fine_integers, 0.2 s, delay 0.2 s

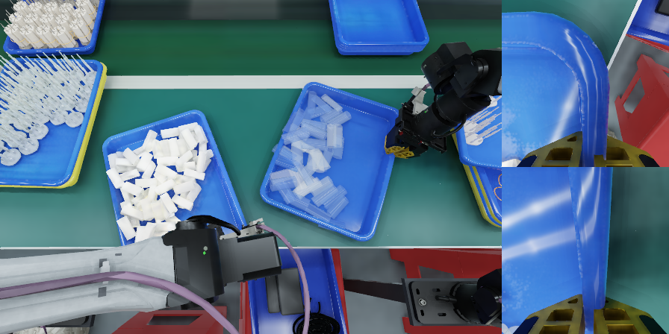R 306 -316 31, -10 27 -96, -38 -90 -21, 4. L 92 71 27, 19 4 -98, -91 -36 -19, 4. Camera 57 1 565, 36 0 -93, 0 -100 0
30568,-31614,3077,-28350,5473,2174,368,9193,7101,2750,-24681,16923,-1972,381

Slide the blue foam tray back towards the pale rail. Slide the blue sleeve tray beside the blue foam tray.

33931,-28556,3589,-28746,2127,2619,10,12624,8580,3806,-23180,18738,-2762,0
